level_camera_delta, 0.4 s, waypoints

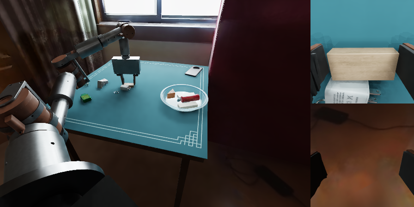R 728 803 60, 48 69 54, 77 -3 -64, 72. L -159 413 777, 0 100 0, 100 0 -6, 60. Base. Head 41 37. Camera 439, -1 59 81, 100 1 0

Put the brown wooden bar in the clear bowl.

R500500501500500500500 L497488500500499500493 B500500501 E498499
